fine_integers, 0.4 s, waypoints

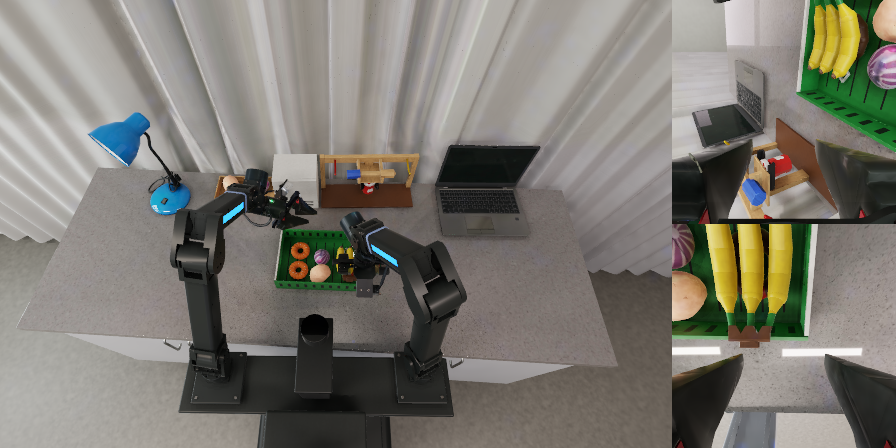R 268 -119 130, 3 -1 -100, -2 -100 1, 67. L 413 37 199, 5 -86 -51, -4 50 -86, 53. Camera -133 -39 1094, 50 0 -86, 0 -100 0
26820,-11870,13038,31332,-381,400,6696,41320,3693,19876,-1002,27047,-15487,5291

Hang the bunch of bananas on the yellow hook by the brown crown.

26687,-8254,10901,31272,-464,229,6814,41354,3692,19873,-945,27008,-15423,5384
